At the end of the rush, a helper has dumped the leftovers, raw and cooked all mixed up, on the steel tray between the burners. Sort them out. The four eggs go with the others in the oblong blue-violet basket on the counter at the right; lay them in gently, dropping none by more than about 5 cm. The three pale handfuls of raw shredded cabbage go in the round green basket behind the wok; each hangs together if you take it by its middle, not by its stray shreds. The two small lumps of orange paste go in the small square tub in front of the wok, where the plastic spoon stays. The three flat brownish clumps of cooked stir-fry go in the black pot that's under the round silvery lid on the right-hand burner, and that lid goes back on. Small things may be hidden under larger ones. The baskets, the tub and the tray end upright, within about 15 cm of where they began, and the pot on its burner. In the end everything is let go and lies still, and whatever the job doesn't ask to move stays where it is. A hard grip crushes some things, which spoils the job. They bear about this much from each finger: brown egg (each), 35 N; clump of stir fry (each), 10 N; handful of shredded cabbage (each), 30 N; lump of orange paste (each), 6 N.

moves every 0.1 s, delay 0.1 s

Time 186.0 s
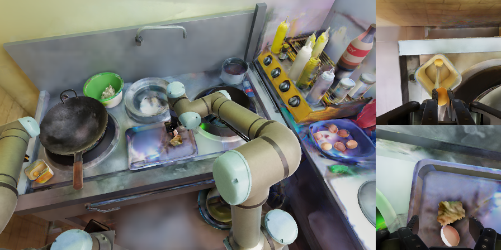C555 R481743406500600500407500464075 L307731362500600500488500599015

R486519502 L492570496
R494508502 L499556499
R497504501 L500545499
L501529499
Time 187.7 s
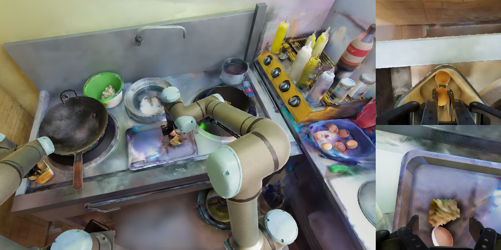C555 R477748407500600500407500463075 L305757361500600500488500599015

R496517504 L500500500500500500511
R495525505
R495534504 L500495500
R497537503 L500491500
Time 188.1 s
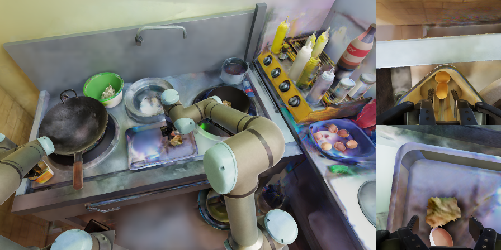C555 R475755409500600501407500463075 L305757361500600500488500599026

R499533500 L500477500
R500527500 L499467501
R501518499 L499450502
R501514499 L499442501
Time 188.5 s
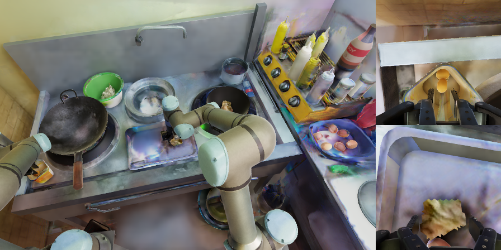C555 R475766409500600500407500463075 L306748361500600500488500599026

R501507499 L499434501
R501504499 L500435500
L499444501
L499453501
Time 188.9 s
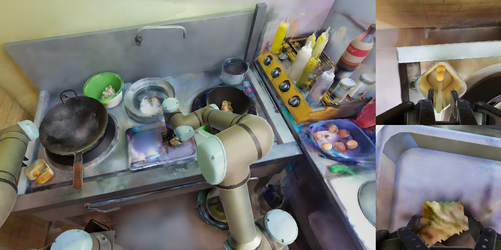C555 R475767409500600500407500463075 L306725361500600500488500599026

L499470501
L500479500
L500491500
L500494500
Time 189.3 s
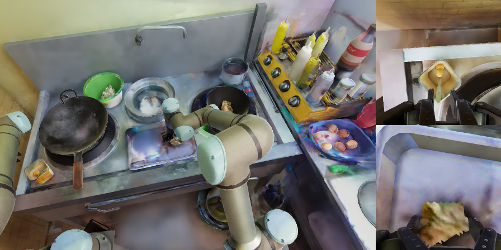C555 R475768409500600500407500463075 L305717361500600500488500599026

L499497500
L500498500
L499498500
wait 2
R500500500500500500481
R500499500500500500481
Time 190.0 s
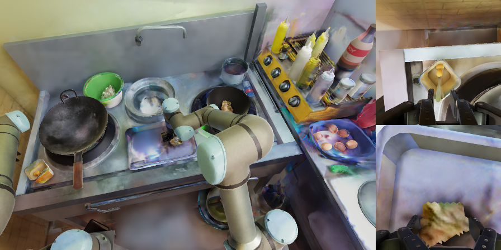C555 R475768409500600500407500463074 L305716361500600500489500599026

R500500500500500500483
hold
hold
hold
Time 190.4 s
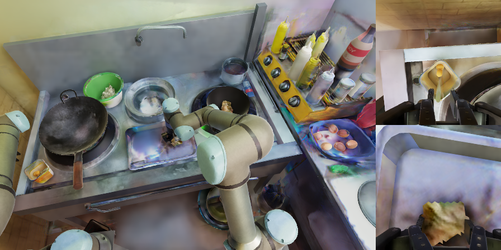C555 R475768409500600500407500463056 L305716361500600500489500599026

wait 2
R500495500
R500490500
R499490500
R499493501
R499497501
R499498501
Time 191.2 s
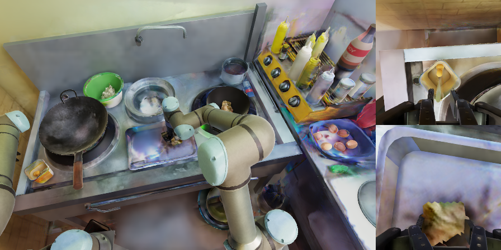C555 R475765409500600500407500463056 L305716361500600500489500599026

R499498501
R499498501
R499498501
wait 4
R500495500
R500489500
R500474500
R500464500
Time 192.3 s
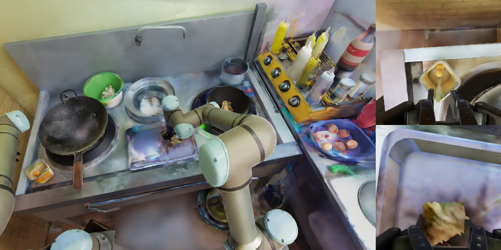C555 R475761409500600500407500463056 L305716361500600500489500599026

R503446502
R506437504
R519434513500502500500
R529440519
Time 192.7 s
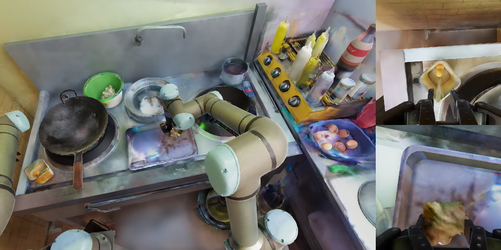C555 R477740410500600500407500463056 L305716361500600500489500599026

R546455530500504500500
R554466536500505500500
R563483542500507500500
R565491543500506500500
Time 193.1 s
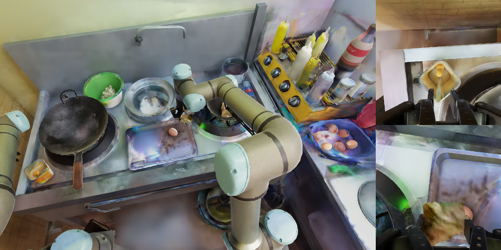C555 R495726423500600500405500469056 L305716361500600500489500599026

R567499543500506500500
R566502543499507500500
R566503543499507500500
R566503544499506500500
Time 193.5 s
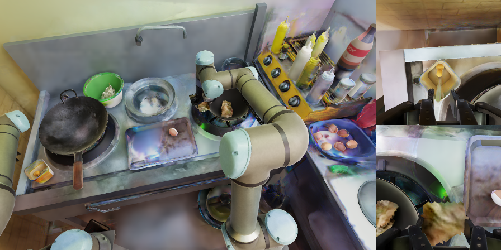C555 R519726439500600500403500478056 L305716361500600500489500599026

R566509543500505500500
R565514542500505500500
R557528537500504500500
R549538532
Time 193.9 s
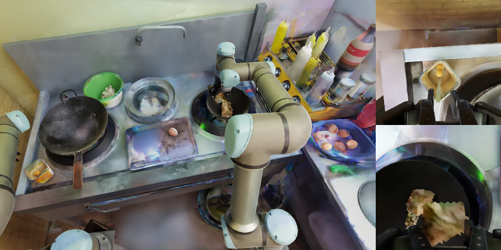C555 R541729455500600500401500484056 L305716361500600500489500599026

R531551520
R520556513
R507552504
R504545501
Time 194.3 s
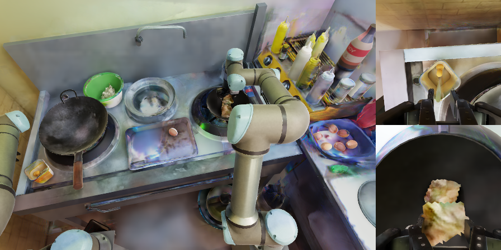C555 R550747461500600500401500484056 L305716361500600500489500599026

R501530499
R501522499
R501511499
R501507498
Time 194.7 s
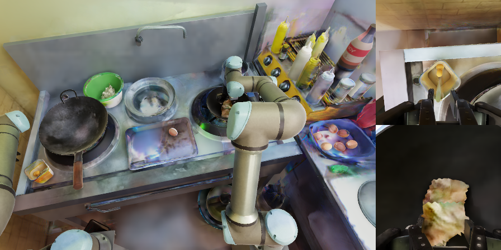C555 R550755461500600500401500484056 L305716361500600500489500599026

R501504499
R501504499
R500503499
R500503499
R500502499
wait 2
